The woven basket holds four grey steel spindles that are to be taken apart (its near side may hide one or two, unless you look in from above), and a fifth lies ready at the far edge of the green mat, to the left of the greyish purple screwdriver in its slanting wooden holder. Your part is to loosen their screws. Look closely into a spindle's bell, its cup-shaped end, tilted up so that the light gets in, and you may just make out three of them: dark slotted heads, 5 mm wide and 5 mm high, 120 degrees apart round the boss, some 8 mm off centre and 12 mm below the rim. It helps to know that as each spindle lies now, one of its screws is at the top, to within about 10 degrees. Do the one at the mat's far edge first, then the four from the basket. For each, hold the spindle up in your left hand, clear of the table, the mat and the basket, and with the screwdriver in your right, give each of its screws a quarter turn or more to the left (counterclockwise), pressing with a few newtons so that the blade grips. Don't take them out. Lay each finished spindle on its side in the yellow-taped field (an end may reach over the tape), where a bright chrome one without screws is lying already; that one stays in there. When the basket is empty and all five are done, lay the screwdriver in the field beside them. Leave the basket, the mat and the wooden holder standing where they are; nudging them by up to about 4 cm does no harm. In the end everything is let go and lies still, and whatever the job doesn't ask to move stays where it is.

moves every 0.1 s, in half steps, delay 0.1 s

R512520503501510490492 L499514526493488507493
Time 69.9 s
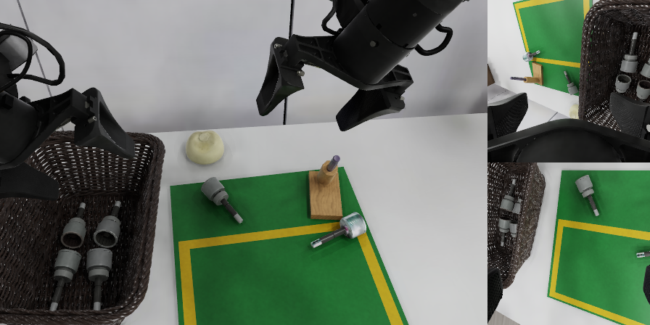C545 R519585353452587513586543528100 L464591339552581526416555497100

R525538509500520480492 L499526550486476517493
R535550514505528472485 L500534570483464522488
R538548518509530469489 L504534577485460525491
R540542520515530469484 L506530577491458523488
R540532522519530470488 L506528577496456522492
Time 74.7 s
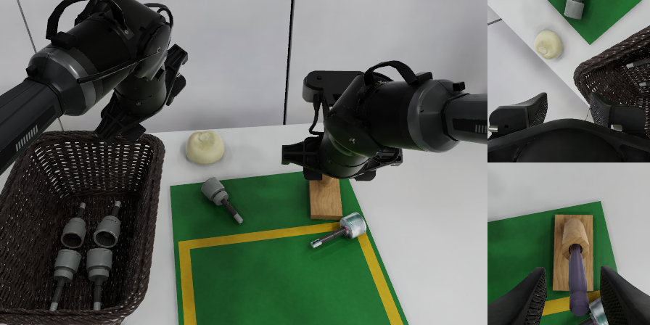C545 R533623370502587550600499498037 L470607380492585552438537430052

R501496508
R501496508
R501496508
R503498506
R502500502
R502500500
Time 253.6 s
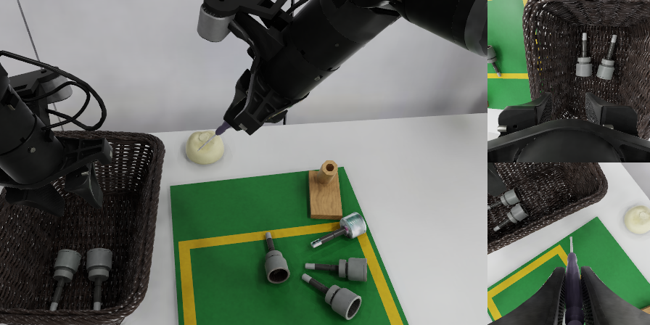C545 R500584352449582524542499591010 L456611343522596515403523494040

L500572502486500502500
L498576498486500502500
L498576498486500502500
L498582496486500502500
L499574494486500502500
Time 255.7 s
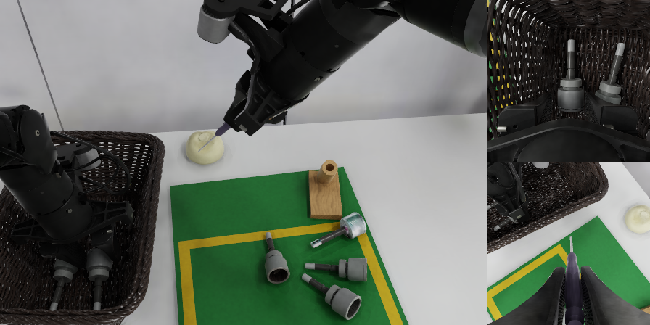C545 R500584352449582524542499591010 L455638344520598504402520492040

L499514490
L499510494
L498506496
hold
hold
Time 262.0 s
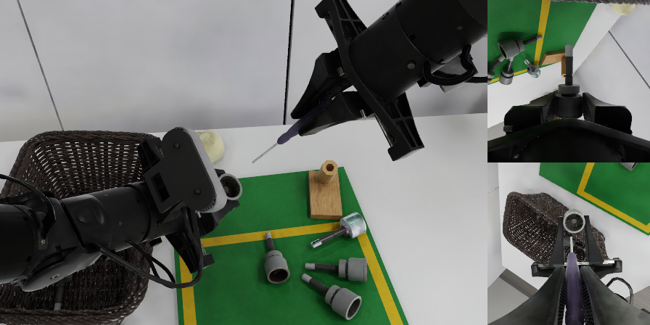C545 R516575337445581519540546420010 L498607346561548563457452577032

L500496502
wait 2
R492522499500502500491
R488538499
R484548500500504500491
R490536503
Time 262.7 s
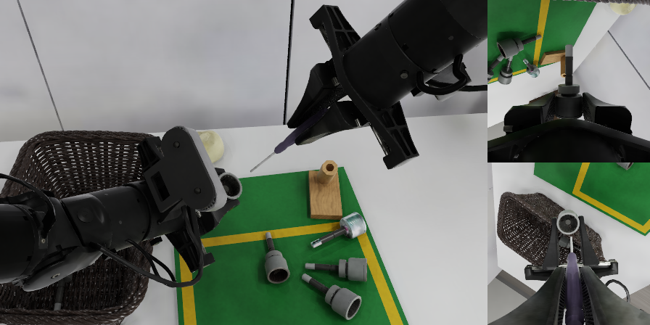C545 R515579336446582518540544420010 L498606346561547564457452577032

R487530507
R487526509
R485526508
R487522507
R489520507
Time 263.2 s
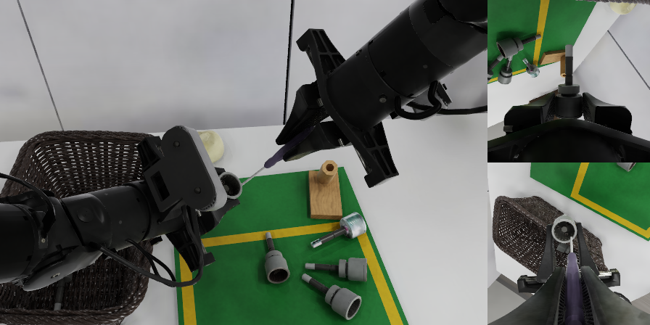C545 R513583337446582519539544420010 L498606346561547564457452577032

R491520507
R491518507
R493518509
R495518511
R497514508
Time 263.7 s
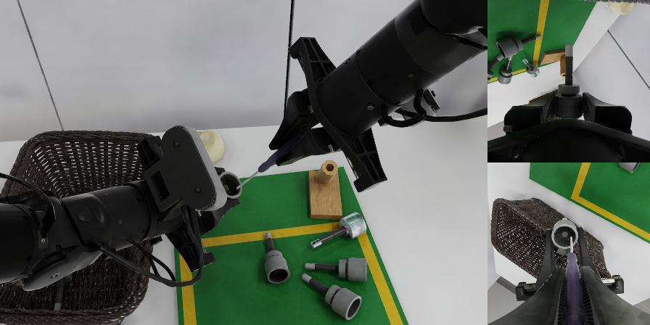C545 R512586338446582519539544419010 L498606346561547564457452577032

R497508506
R498506504
R498506504
R498504504
R500504502
hold
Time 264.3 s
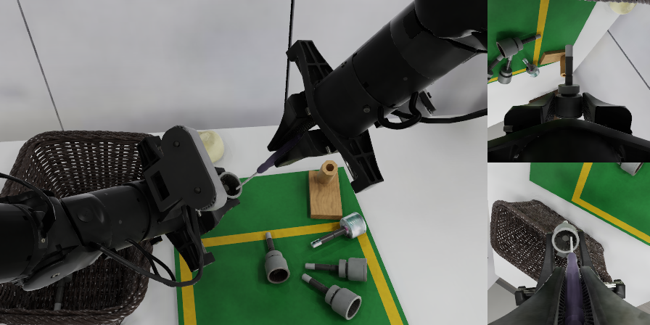C545 R512587339446582519540545420010 L498606346561547564457452577032

hold
hold
hold
hold
hold
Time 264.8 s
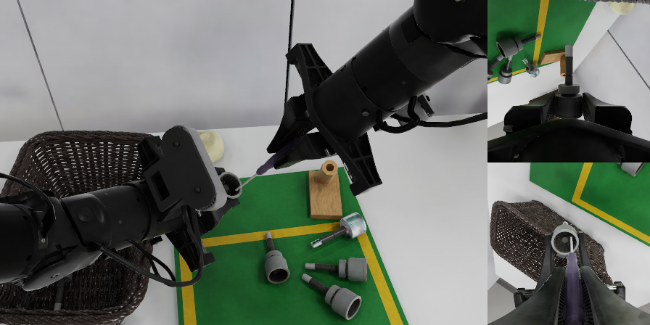C545 R511587339446582520539545420010 L498606346561547564457452577032

hold
R498498500
R496500502
R496502502
R498504504
R496506502
R496510502
R496510502
R494510501
R494510499
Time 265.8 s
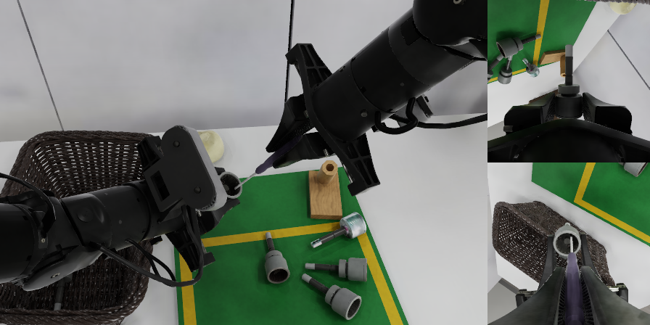C545 R511588340446581520538546420010 L498606346561547564457452577032

R496508500
R496506500
R496506500
R496506498
R496504498
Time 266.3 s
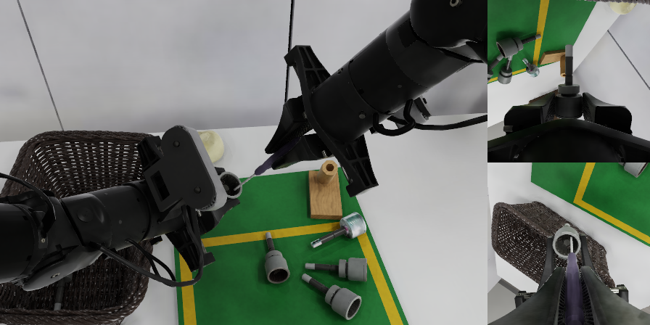C545 R511588340446582520539545420010 L498606346561547564457452577032

hold
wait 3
R498504502
R496510502
R496508502
R498506500
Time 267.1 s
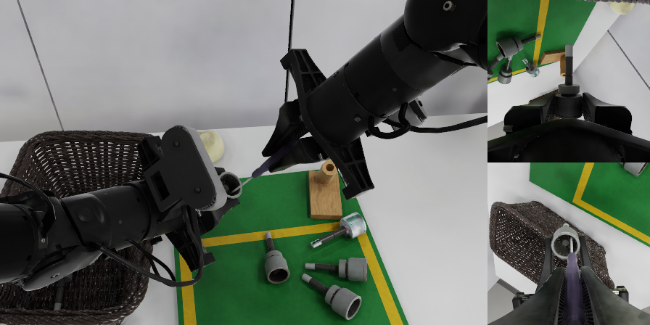C545 R510589340446582520539545420010 L498606347561547564457452577032

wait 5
R498504502
R496506502
R494508503498498498491
R494510503
R494512503 L504496498
R493510505496498498491 L506494499
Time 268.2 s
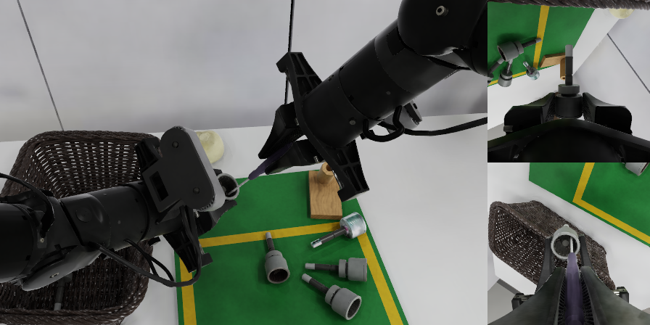C545 R509590340446582519539545420010 L497607347560549564457453577032

R493508505 L506494499
R496508504 L506492499
R498506502 L508492497
R500506502 L510492497
R500506502 L508492497
R500506502 L508492497
R500506502 L508492497
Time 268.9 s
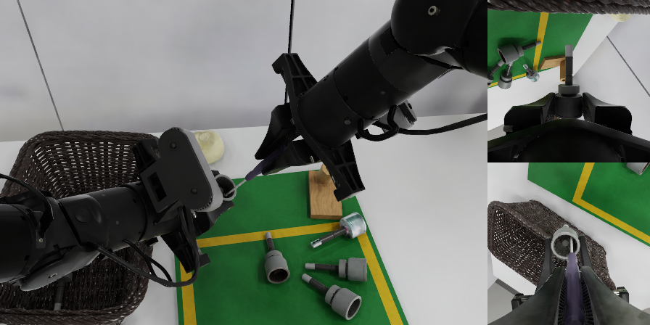C545 R509591340446582519540544420010 L496608347559549564457453577032

R500504502 L508492499
R500504502 L508492499
R500504500525460489491 L508492499
R500506500553420480491 L506494499
R500506498574390472491 L506494499
R500506498580378469491 L506494499
R502508498582376469491 L506494499
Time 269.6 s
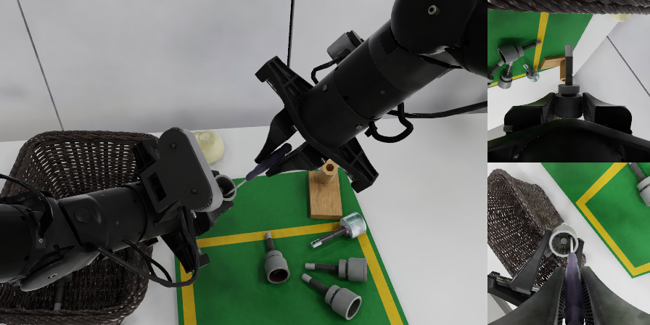C545 R509591340446582518576556467010 L496608347559549564457453577032

R502508498582376469491 L506494499
R502508498582376469491 L506494499
R504508500582376469491 L506494499
R504508500582376469491 L506494499
R502506500582376469491 L506494499
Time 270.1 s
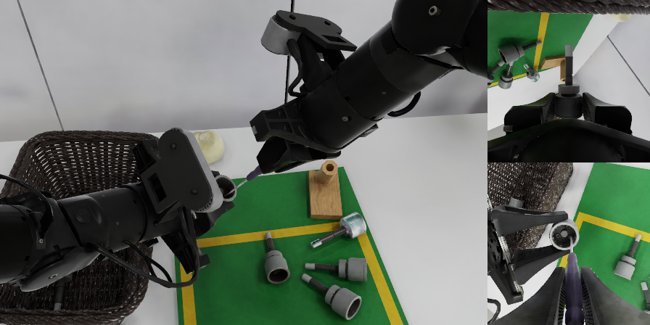C545 R509591341447583518569530566010 L496608347559549564457453577032

R502506502582376469491 L504494500
R502506502582376469491 L504494500
R502506502555416478491 L504494500
R502506502527458489491 L504494500
R502506502506488497491 L502494500
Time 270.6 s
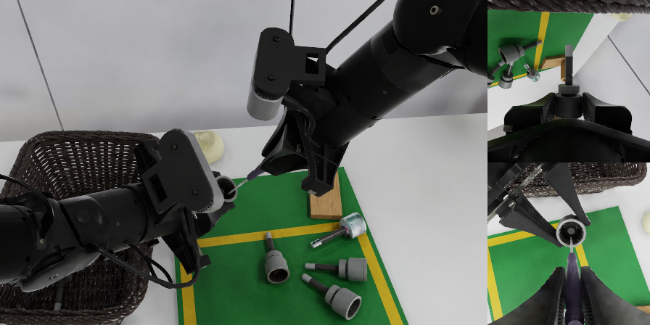C545 R509591342447583519507482598010 L497608347560549564457453577032

R502506502 L502494500
R502506502 L502494500
R502506502 L502494500
R502506502 L502496500
R502506502 L502496500
R513484493502502500491 L502496500
R526464487504502500491 L502496500
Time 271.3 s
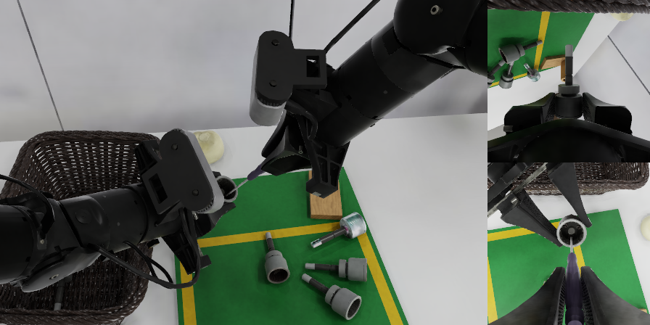C545 R509591342447583519506482598010 L497608346560549564457453577032

R528462485
R524466486 L494504501
R513478489 L486516502495496506490
R507486491 L481522504493496507490
R505488492 L479524506493494507490
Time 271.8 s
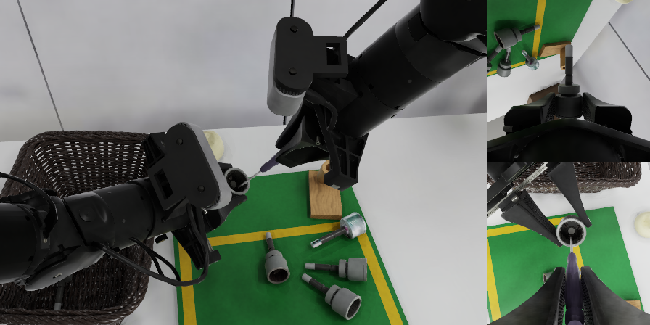C545 R513587341447583521507480598010 L500604346564544563457452577032

R505488492 L479522506493494507490
R503484494475540511491 L481520504495496508490
R500482498447580522491 L481520504495496508490
R496480502426610532491 L483518504495496506490
R494476503420622533491 L486516502495496506490
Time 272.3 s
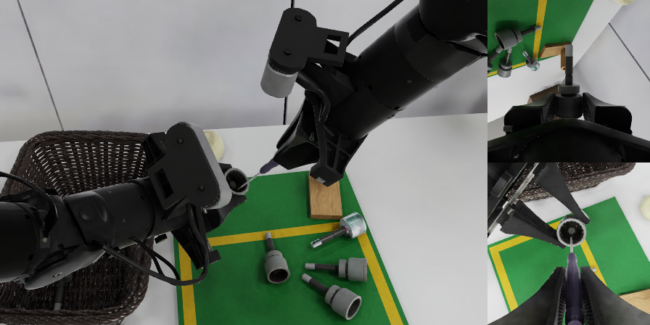C545 R512586340447583520540504592010 L500604346563546563458452577032

R493480505418624533491 L490514503
R496486504416624533491 L494510501
R498492504416624533491 L498506500
R498496504418624533491 L498504500
R498496504418624533491 L500504500
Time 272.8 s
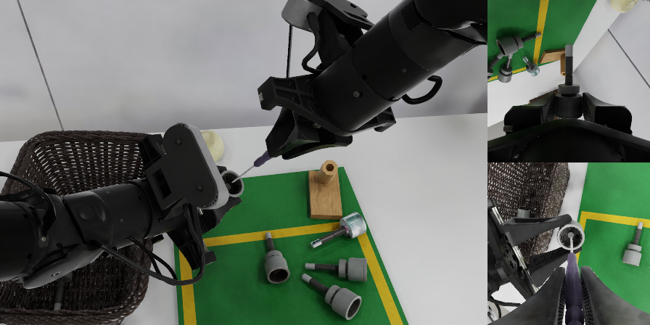C545 R511585340446582519584552513010 L499606346561547563457452577032

R497496506418624533491
R497496508418624533491
R497494508420624533491
R497490508447586524491
R499488508474546513491
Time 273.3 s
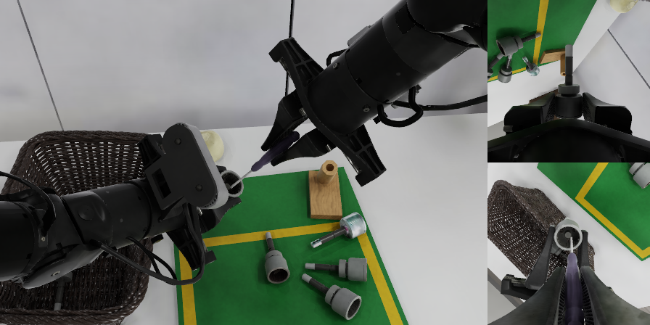C545 R510586339446582518545546424010 L498606346561547563457452577032

R499488510495516506491
R499488508502506502491
R499488508
R499488508
R501492508
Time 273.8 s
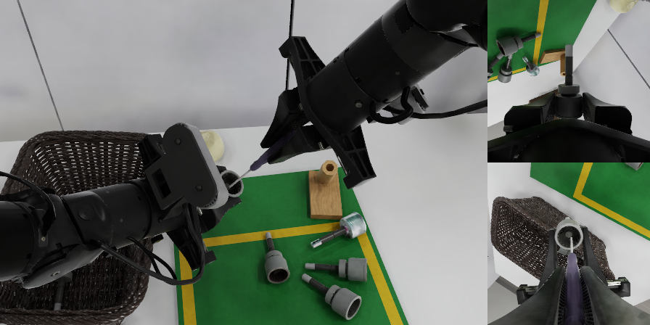C545 R510585340446582519539544419010 L498606346561547563457452577032

R501494506
R502496504
hold
hold
hold
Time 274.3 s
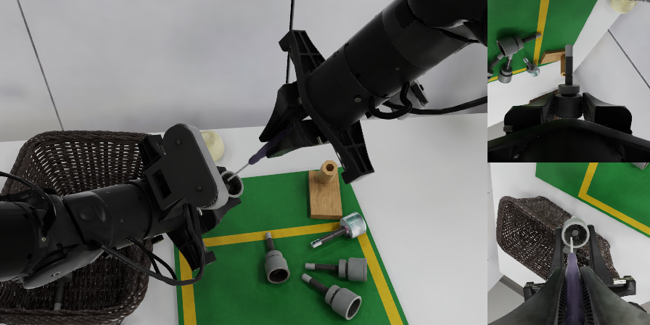C545 R509585340445581520538545420010 L498606346561548563457452577032

hold
R502502502
R500504504
R497506506
R495506508
R493508507
R493508505
R495508506
R496508504
R496506502
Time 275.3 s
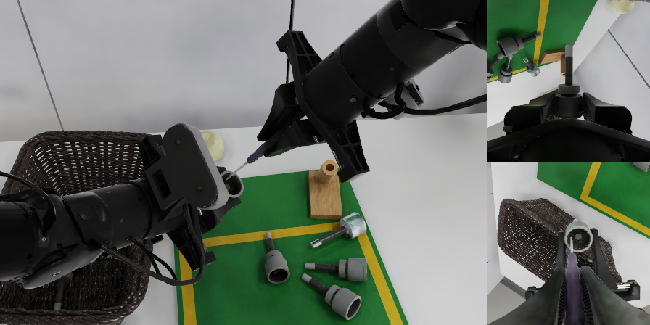C545 R509586342446581520538545419010 L498606346561548563457452577032

R496504500
R496504500
R496504500
R496504500
hold
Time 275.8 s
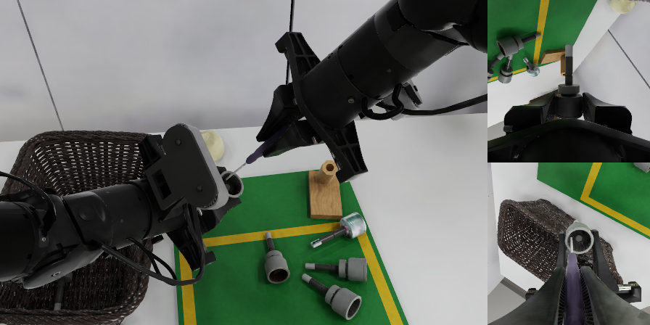C545 R509586342446582520538545419010 L498606346561548563457452577032

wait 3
R498504500
R496506500
R498506500
R500506498
R500506498
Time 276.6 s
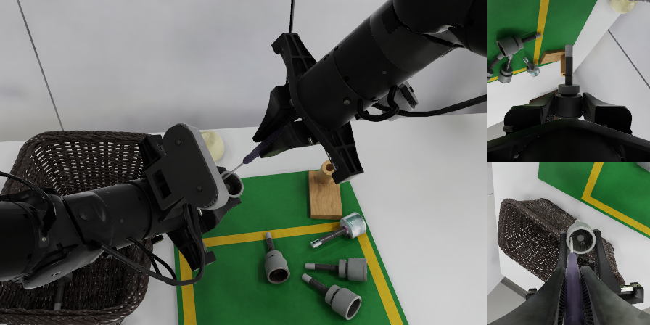C545 R508586342445581521538546420010 L498606346561548563457452577032

R500506498
R500506498
R502506498
R502506498
R500504498
R500504498
R500504498
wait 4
R506492497
R510482497
R517482492
R520482484
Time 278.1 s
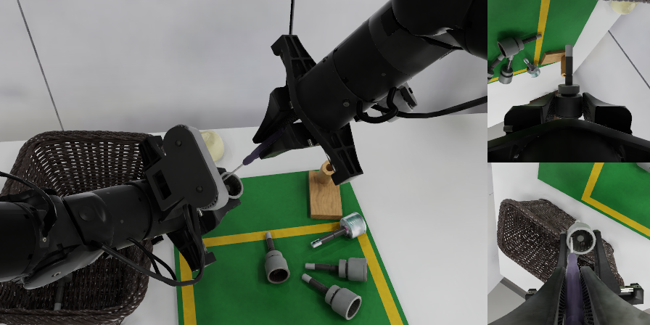C545 R508587341446582520539545420010 L498606346561548563457452577032

R515480488
R513482491
R509486495
R506490497
R506488499
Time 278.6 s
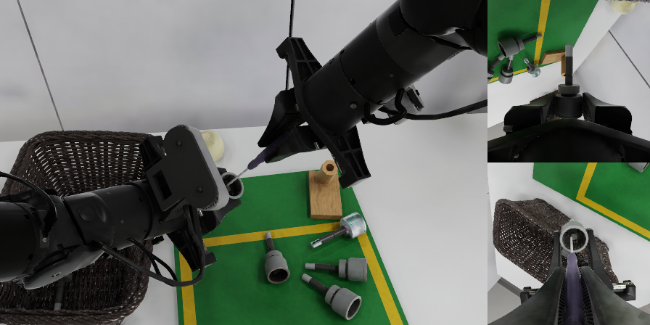C545 R509587340446582519539545419010 L499606346561548563457452577032

R506488499
R504486498
R504486498
R506486499
R506486499
R504486498
R504490498
R502494500
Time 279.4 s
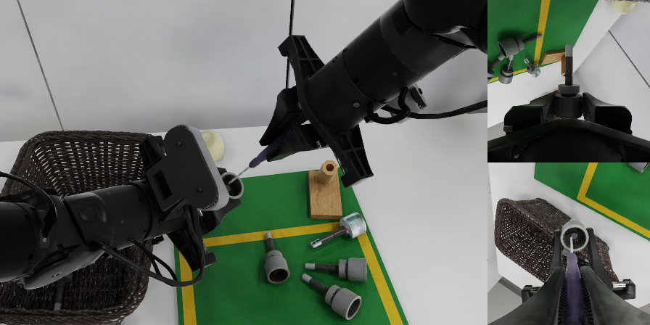C545 R510586340446582520539545420010 L499606346561548563457452577032

hold
hold
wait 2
R498498504
R495500506
R495500506
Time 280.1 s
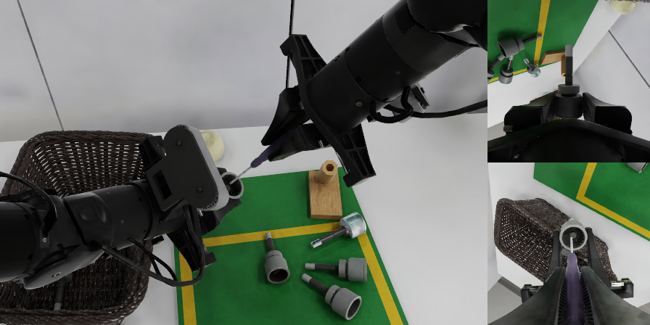C545 R510585340446582520539545420010 L498606346561548563457452577032

R495504508
R493508507
R491510507
R491512505
R491514505
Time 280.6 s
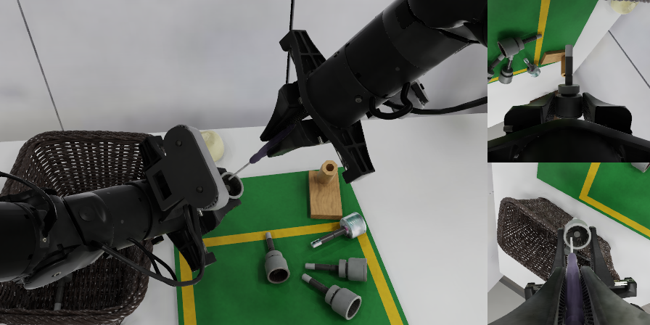C545 R510585341445581520539546420010 L498606346561548563457452577032

R493512507
R493512507
R493512507
R495510508
R495506506
R496502504
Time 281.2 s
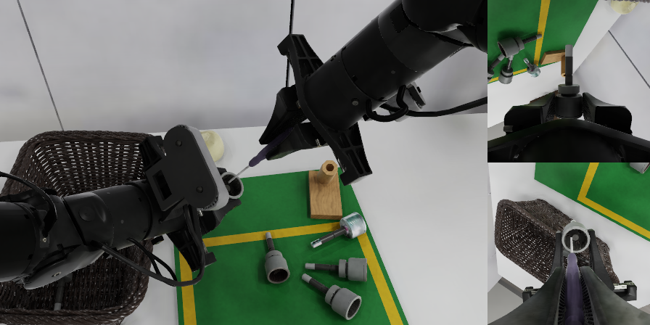C545 R509586341446582520539545420010 L498606346561548563457452577032

R496500502
hold
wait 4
R498504502
R494508501
R494508501
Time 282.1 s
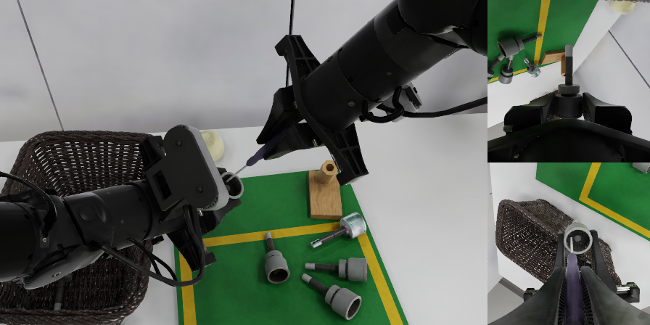C545 R509587342446582520539546420010 L498606346561548563457452577032

R496506500
R500504500
R500504498
R500504498
R500504498
R500504498
R500504498
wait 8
R500504500498498500491
R498508502
R496510502496498498491
R494512503
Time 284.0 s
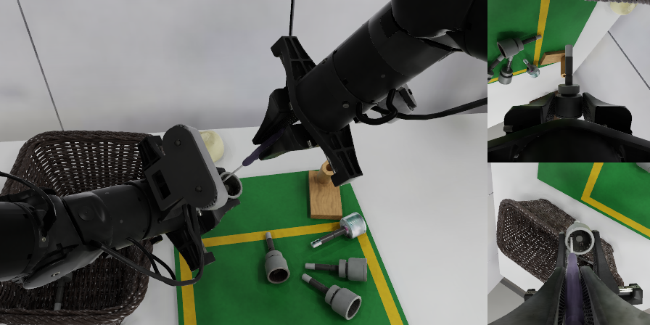C545 R508587342445581520538546420010 L498607346561548563457453577032

R494512503
R493512505 L502496500
R496510504 L504494500
R498508504 L504492500
R498508504 L506492499
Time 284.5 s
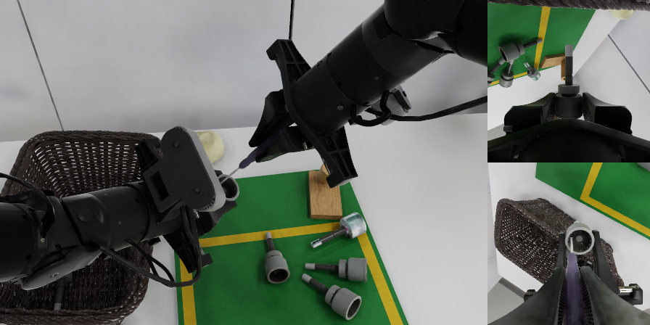C545 R507588342446582520539545420010 L497607347560549563457453577032

R498506504 L506492499
R498506504 L504494498
R500506502 L506494499
R500506502 L506492499
R500506500 L506494497
R502504500 L506494497
R500504500 L506494499
R500504498525458489491 L506494499
R500504498553418480491 L506494499
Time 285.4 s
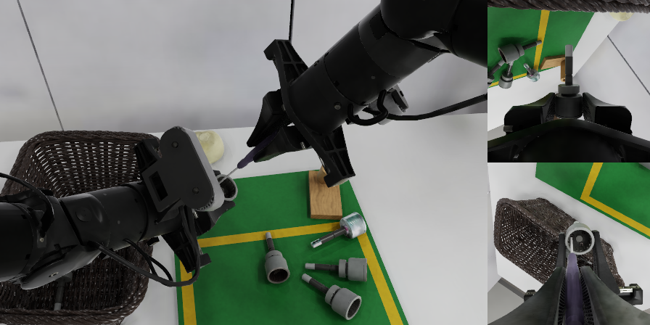C545 R506588342446582519542546422010 L497608347559550563457453577032

R502504498574388472491 L506494499
R502504498580378469491 L506494499
R504506498582376467491 L506494499
R504506498582374467491 L504494498
R504506500584374467491 L504494498
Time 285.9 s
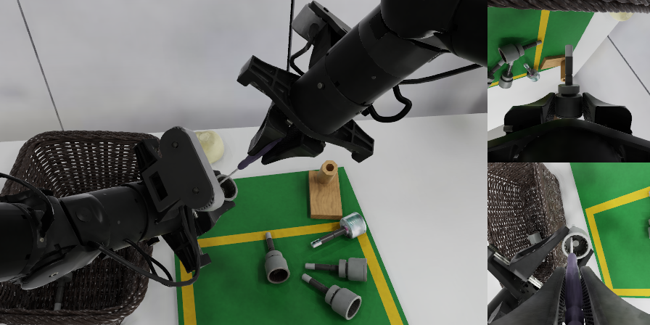C545 R507589343446582518584551518010 L497608347559549563457453577032

R504506500584374467491 L504496498
R504506502584374467491 L504496498
R504506502584374467491 L504496498
R502504502584374469491 L504496498
R502504504584374469491 L504496498
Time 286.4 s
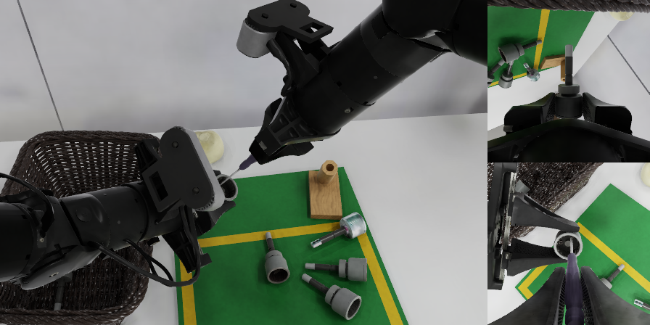C545 R507589343447583518544508590010 L497608347559549563457453577032

R502504504559414478491 L502496500
R502504504532454487491
R500504502511486495491
R500504502
R500504504
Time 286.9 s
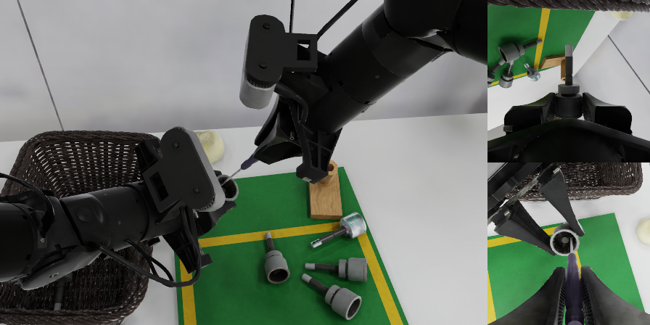C545 R507588343447583519508483598010 L497608347560549563457453577032

R500504504
R500504504
R500504502
R504498498504498500491
R509490493508500501491
R511486491508500501491
R513482491
R513480493 L496502502
R513478493 L494504501
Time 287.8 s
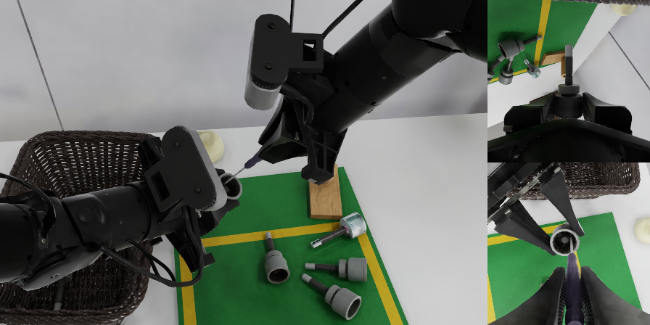C545 R508587343447582520508481598010 L498606346561547563457453577032

R513482493 L494508501
R511486493 L494510501
R507486493 L492510501
R507486493 L492510501
R507486493 L492510501
R507486493 L492510501
R505490492 L492510501
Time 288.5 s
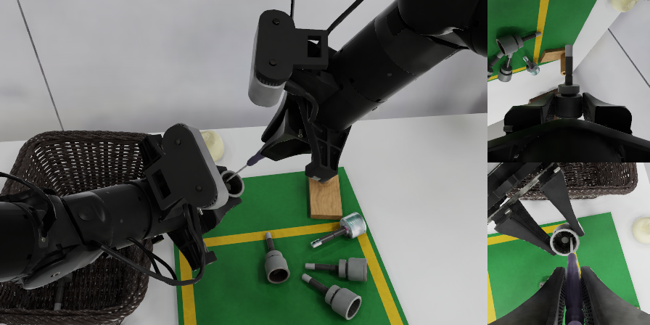C545 R509586343447582521508480598010 L499605346562547563457452577032

R505492494 L492512503
R502494496 L492514503
R502494498 L492514503
R500496500 L492514501
R500496500 L492514501
L492514501
L492512501
L494512499
L496512500
L496510500
L496510500
L496510500
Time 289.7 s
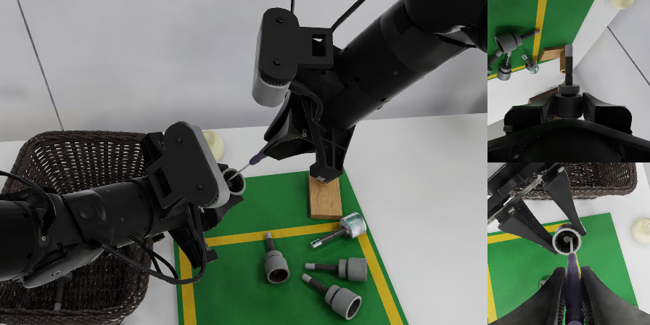C545 R510585342447582521507480598010 L499605346562547563457452577032

L496508500
L498504500
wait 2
R506490499
R513482495
R511484491473540511491
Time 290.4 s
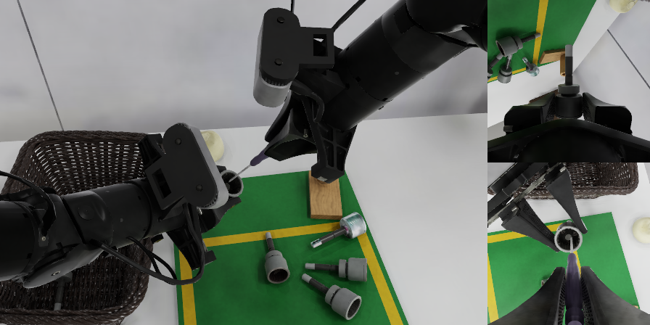C545 R510584341447582521507480598010 L498606346561547564457452577032

R507492489445578522491
R501498490424610530491
R499502490416622533491
R499506490414624535491
R497506492414624535491
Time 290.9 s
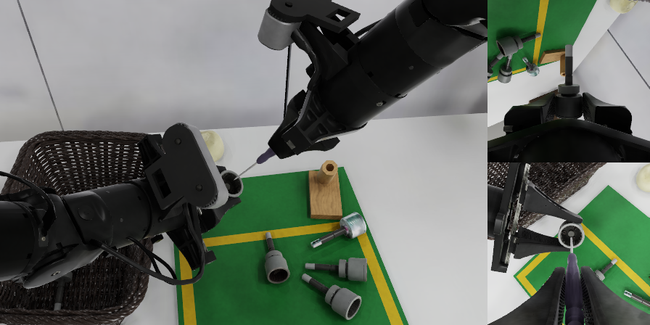C545 R512583339447582520567527569010 L498606346561547563457452577032

R495506493416622535491
R492504497416624535491
R490504499416624535491
R488502501418624535491
R490504503418624535491
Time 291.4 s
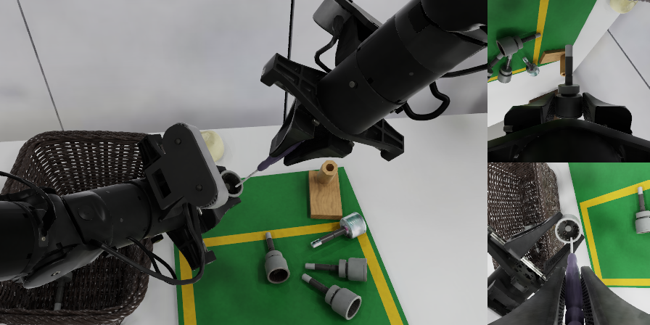C545 R512584338446582519577557471010 L498606346561547563457452577032

R489504505418624535491
R491504507445584524491
R491504505470546513491
R491504505491516505491
R491504505498506502491
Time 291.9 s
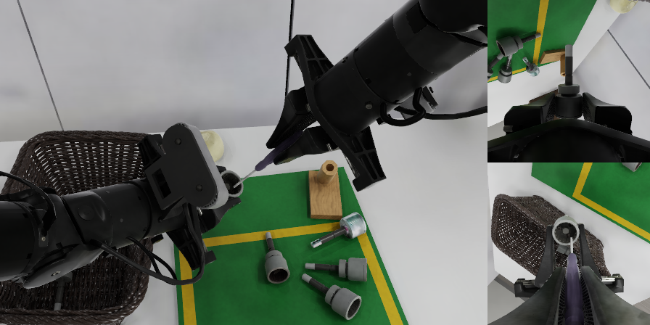C545 R511584337446582519539545420010 L498606346561547563457452577032

R491504505
R493504505
R493504505
R495504506
R498504504
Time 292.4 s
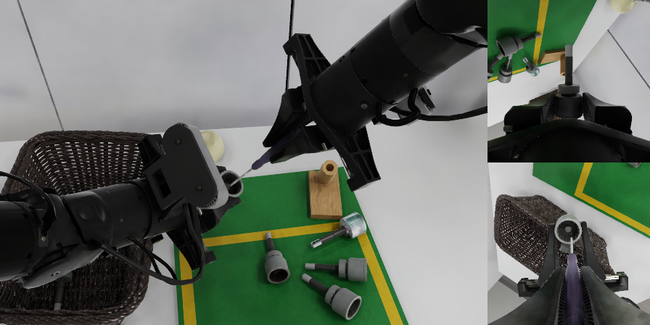C545 R510584338446581520538545419010 L498606346561547563457452577032

hold
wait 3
R496500502
R492502501
R490504501
R490506501
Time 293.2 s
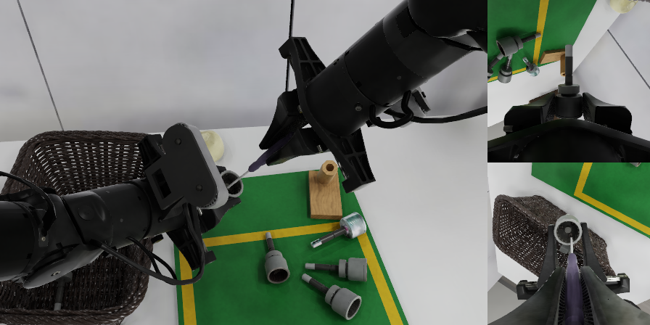C545 R509585338446582520538545419010 L498606346561547563457452577032

R492506501
R494506499
R496506500
R498508500
R500508500
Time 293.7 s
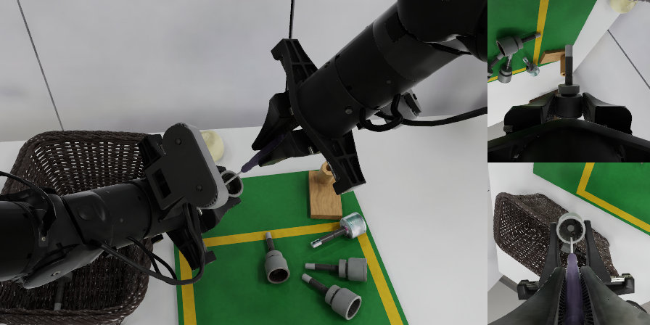C545 R507586338445581521538546420010 L498606346561547563457452577032

R500508498
R500506498
R502506498
R502506498
R502504498
R502504498
R502504498
R502504498
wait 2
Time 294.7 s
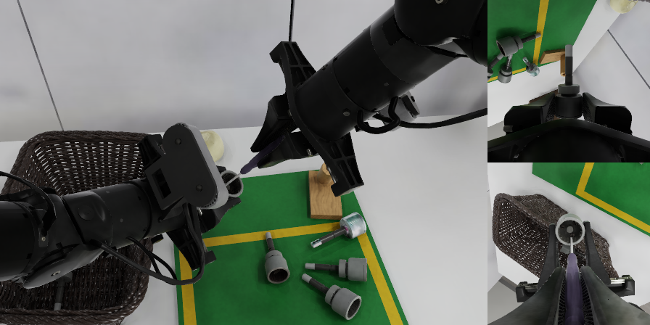C545 R507586338446581520538545419010 L498606346561547563457452577032

hold
hold
R500504500
R498508500
R498506502
R498504502
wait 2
